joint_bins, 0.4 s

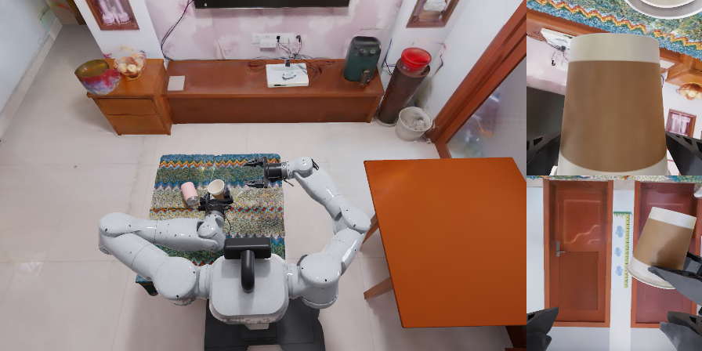R joints -32 -52 23 -73 -120 3 -59, 482 34 294, 0 99 -12, -100 0 0, 77. L joints 2 -31 33 -141 97 32 -83, 421 156 260, 94 4 -35, -13 96 -23, 68. Camera -163 -47 1362, 51 0 -86, -1 -100 -1

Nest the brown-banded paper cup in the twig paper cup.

128 128 128 128 128 128 128 255 152 123 148 158 199 125 128 214
